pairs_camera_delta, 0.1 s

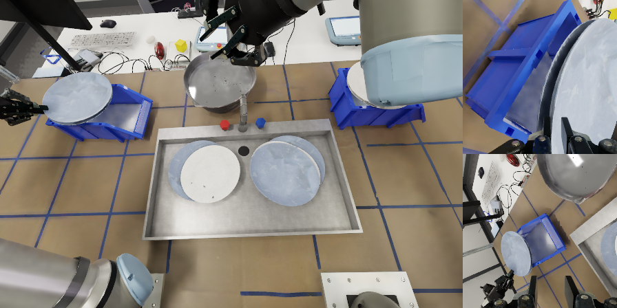R -35 -199 335, -61 -2 79, 53 73 43, 31. L -669 -158 654, 58 -12 81, 52 -70 -48, 14. Camera 687, -6 -41 -91

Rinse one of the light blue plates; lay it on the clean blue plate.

R: position x=+0 y=+0 z=+0 grip=-1 | L: position x=-8 y=+5 z=-4 rotation rx=+0.0 ry=+0.1 rz=+0.0 grip=+1
